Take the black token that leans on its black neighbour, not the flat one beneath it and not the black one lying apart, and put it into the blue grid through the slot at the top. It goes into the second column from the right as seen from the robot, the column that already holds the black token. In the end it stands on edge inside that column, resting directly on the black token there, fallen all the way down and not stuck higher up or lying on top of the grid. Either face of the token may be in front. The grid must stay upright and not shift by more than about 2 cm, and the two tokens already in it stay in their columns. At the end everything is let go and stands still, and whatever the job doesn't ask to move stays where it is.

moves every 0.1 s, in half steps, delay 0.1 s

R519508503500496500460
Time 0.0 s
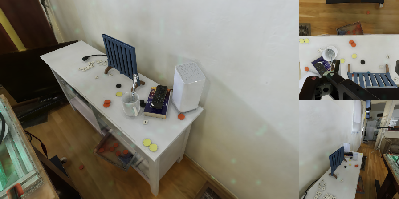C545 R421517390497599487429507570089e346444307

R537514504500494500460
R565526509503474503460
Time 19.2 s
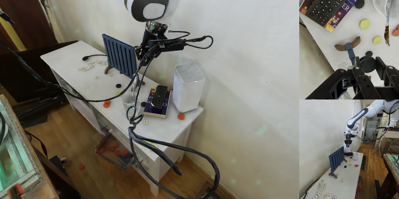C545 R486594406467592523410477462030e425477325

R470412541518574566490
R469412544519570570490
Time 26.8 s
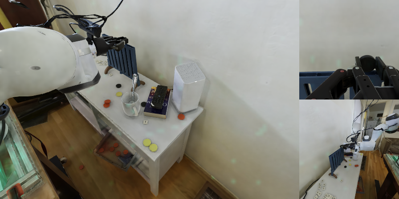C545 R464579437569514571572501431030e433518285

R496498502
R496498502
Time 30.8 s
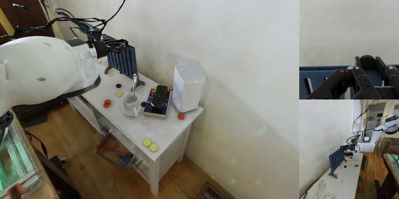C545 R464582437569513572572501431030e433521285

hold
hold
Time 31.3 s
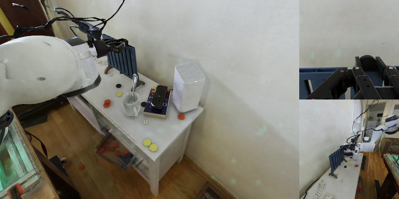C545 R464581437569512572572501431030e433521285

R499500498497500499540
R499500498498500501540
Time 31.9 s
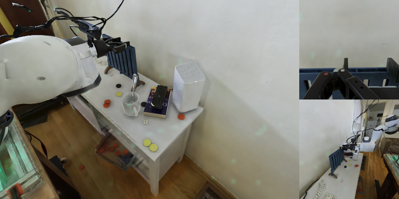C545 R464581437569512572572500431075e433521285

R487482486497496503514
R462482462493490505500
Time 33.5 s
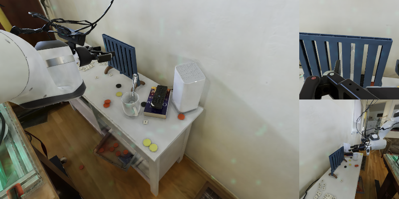C545 R447584420556524579582499442089e422508270

R503496501
R503498501
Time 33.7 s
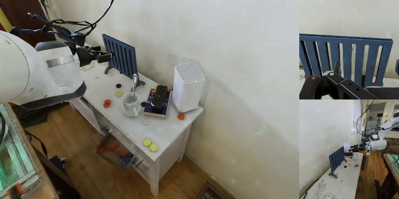C545 R447584420556523580582500442089e422508270

R504498500
hold
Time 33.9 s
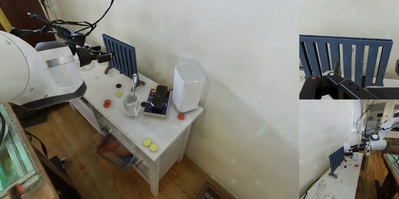C545 R447584420556523580582501442089e422508270

hold
hold
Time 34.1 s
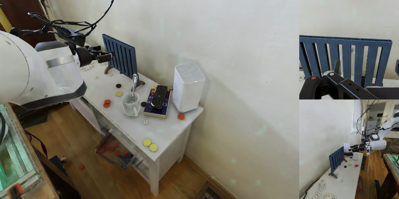C545 R447584420556523579581501442089e422508270

hold
hold
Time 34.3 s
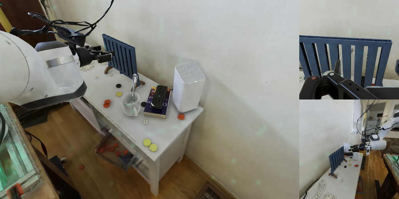C545 R447584420557523579581501442089e422508270

hold
hold
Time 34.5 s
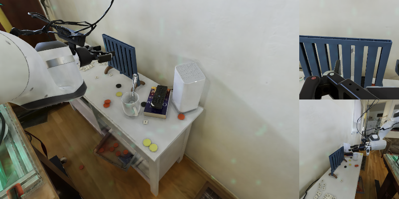C545 R447584420557523579581501442089e422508270

hold
hold
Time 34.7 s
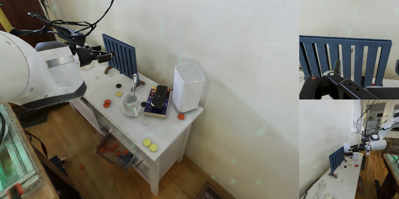C545 R447584420557523579581501442089e422508270

hold
hold
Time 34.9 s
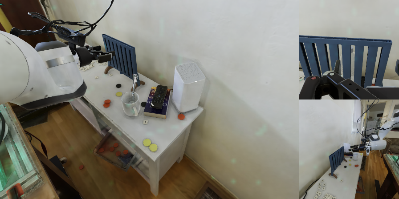C545 R447584420557523579581501442089e422508270

hold
hold
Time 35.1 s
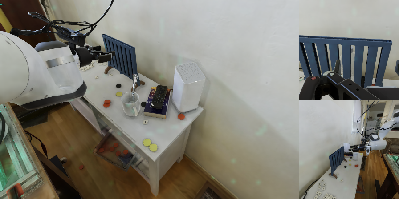C545 R447584420557523579581501442089e422508270

done
